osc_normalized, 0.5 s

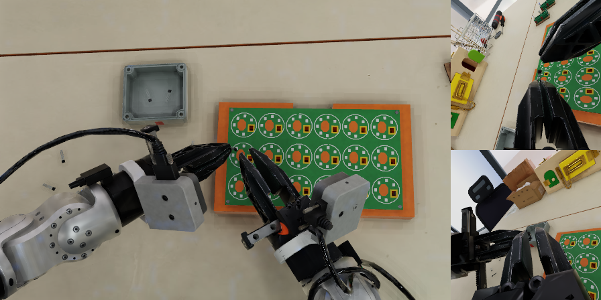R 307 12 115, 85 53 -1, 50 -81 -31, 9. L 320 45 102, 50 -80 -34, -76 -22 -61, 2. Camera 163 -12 690, 26 9 -96, 1 -100 -8

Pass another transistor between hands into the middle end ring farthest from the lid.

[0.000, -0.001, 0.000, 0.000, -0.001, 0.000, 0.76, 0.006, 0.003, -0.002, 0.007, -0.006, -0.001, 1.00]
